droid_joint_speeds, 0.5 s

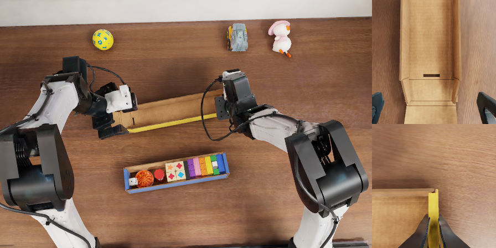R joints 20 114 61 2 8 8, 450 -110 26, 62 9 -78, 16 -99 1, 9. L joints 4 117 81 -50 29 85, 394 198 58, 10 -49 -87, -99 -16 -2, 98. Camera 33 30 896, 37 -1 -93, -3 -100 0

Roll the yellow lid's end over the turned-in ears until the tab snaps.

[0.00, 0.00, 0.00, 0.00, 0.00, 0.00, 1.00, -0.02, 0.04, -0.05, 0.12, 0.00, -0.03, 0.01]
